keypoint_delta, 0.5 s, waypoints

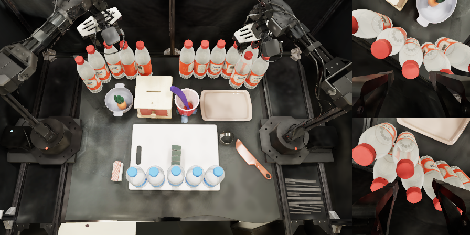R 270 769 576, -1 100 0, -92 -1 -40, 51. L -254 769 614, 0 100 1, -81 1 -59, 51. Camera 1020, 1 93 37, 100 -1 0

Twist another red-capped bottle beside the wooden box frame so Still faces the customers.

R302497542499501505492499500 L555496502493500502508501496
